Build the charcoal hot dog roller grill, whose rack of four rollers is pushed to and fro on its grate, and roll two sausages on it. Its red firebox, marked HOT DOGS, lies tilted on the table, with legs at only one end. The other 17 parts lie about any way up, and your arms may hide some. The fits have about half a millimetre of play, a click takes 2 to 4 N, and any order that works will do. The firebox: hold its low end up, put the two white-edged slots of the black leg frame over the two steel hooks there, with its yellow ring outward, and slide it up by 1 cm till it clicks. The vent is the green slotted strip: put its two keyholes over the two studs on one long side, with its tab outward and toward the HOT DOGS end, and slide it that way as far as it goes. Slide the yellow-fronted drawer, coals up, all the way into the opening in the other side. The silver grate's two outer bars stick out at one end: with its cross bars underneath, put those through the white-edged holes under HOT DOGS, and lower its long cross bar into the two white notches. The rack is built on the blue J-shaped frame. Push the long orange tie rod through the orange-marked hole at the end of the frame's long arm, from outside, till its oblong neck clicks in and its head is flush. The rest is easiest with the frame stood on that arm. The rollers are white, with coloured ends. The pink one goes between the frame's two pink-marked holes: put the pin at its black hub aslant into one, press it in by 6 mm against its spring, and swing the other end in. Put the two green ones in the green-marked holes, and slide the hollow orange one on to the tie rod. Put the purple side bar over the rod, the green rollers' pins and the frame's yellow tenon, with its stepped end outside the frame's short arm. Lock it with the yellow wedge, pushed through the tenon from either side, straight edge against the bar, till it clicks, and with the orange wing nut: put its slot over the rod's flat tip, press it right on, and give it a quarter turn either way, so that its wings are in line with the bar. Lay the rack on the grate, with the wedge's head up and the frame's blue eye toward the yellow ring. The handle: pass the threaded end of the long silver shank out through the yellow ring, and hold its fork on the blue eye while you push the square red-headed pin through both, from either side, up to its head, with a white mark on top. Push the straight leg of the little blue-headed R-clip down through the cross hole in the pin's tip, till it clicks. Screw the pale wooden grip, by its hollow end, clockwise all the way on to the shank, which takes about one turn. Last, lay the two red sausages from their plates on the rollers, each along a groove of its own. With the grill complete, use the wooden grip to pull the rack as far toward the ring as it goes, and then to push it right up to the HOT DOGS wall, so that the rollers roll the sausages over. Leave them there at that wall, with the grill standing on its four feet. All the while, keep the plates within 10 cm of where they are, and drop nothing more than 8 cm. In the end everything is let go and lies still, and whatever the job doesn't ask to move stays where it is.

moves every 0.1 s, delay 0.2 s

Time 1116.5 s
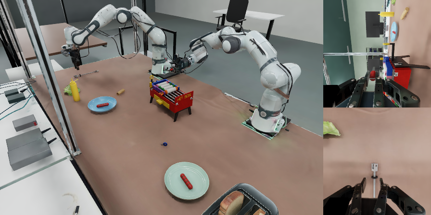C534 R309683685498600498434500575037e423572697 L518649602432500426499600500015e619590566

L498495505
L498495505
L498495505
L499496504
L499497503
L500498502
L500499501
hold
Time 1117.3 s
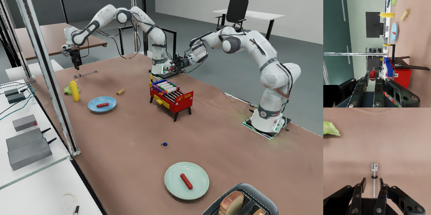C534 R309683685498600498434500575037e423572697 L517648603432501427499600502015e619590567

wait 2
L499513497
L498525494
L498527493
L495531491
L493529490
L493522492
